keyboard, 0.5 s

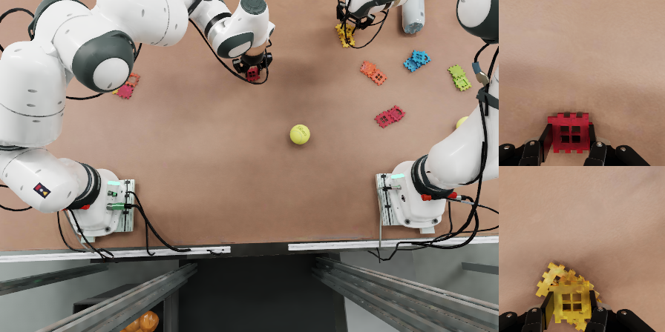R 374 1023 772, 0 100 0, 89 0 -46, 44. L 9 1036 592, 0 100 1, 98 0 20, 44. Camera 1052, 0 97 22, 100 0 0

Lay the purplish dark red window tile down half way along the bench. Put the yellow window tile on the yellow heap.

R> x40 L> f1 w1 x40
